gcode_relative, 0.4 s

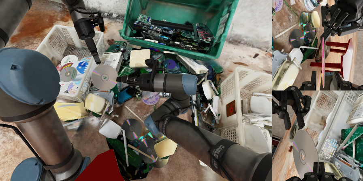R 430 143 270, 12 93 -34, 39 -36 -85, 4. L 483 252 316, -73 -51 -46, -39 -26 89, 30. Camera 154 11 773, 42 8 -90, 19 -98 0

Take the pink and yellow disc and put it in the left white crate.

T1 G91 G1 X0.0 Y0.0 Z0.0 A0.0 B0.0 C0.0 S0.0
T2 G91 G1 X-11.2 Y-8.7 Z-7.0 A-0.2 B-0.2 C0.1 S29.7
